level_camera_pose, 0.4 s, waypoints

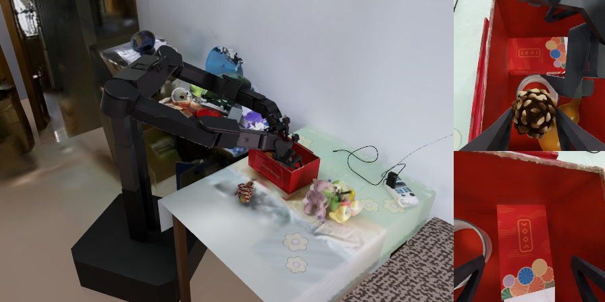R 298 1145 1565, 58 80 12, 51 -25 -83, 99. L 256 1098 1673, 36 78 -51, -81 -1 -58, 47. Camera 1230, 0 56 83, 100 0 0
R574786641558580512551475417099 L564774668536578449419499442047

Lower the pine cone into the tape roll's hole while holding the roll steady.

R574786641559580512551474418099 L564779666536578448418499442042
